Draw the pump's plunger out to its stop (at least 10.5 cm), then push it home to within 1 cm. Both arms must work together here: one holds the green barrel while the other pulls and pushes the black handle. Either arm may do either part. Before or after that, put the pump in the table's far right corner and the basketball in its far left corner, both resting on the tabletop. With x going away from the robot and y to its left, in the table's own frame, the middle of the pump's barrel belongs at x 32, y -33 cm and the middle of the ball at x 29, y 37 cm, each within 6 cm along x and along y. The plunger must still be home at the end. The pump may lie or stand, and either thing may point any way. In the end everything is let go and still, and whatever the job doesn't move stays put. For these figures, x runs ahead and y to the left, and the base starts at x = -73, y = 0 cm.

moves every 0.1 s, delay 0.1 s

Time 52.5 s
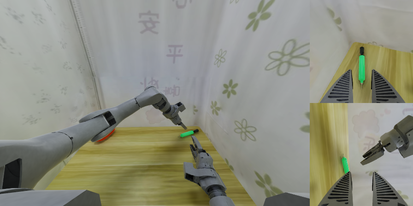C527 R562616347506513599500401513059e571579182 L559620384556578529539505408054e439552320 E500527

done
